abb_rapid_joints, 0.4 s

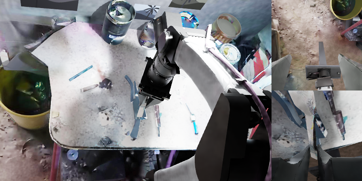R joints -3 91 59 -56 3 21, 239 -240 66, 2 -5 -100, -42 -91 4, 13. L joints 10 86 110 -87 4 9, 277 272 315, 46 1 -89, 0 -100 -1, 87. Camera -3 7 711, 37 -31 -88, -12 -95 28
T_ROB_R: MoveAbsJ [-3.3,91.5,59.0,-56.1,3.0,21.3], vmax, fine, tool0;
T_ROB_R: g_MoveTo 13.1;
T_ROB_L: MoveAbsJ [10.0,86.2,110.5,-87.2,4.4,9.4], vmax, fine, tool0;
T_ROB_L: g_MoveTo 87.0;

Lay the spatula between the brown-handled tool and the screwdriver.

T_ROB_R: MoveAbsJ [-15.3,87.9,56.4,-54.8,0.1,-0.7], vmax, fine, tool0;
T_ROB_R: g_MoveTo 0.0;
